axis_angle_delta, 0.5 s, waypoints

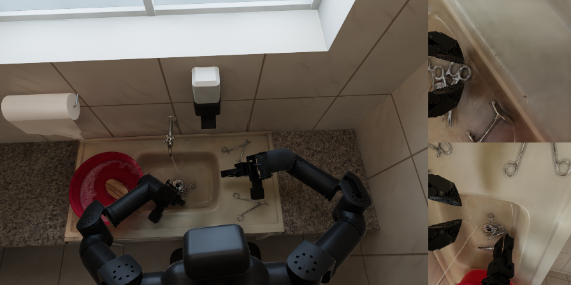R 414 -74 119, 12 56 -82, -14 83 55, 25. L 361 166 -70, 12 -8 -99, 62 79 1, 35. Camera 70 -10 1346, 38 -2 -92, -8 -100 -1

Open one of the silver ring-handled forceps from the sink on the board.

right position: 0.0 0.0 0.0; rotation: 0.93 0.33 -0.18 0.1; gripper: 2.6
left position: 0.1 -0.1 -1.8; rotation: -0.44 0.62 -0.65 0.7; gripper: 3.6
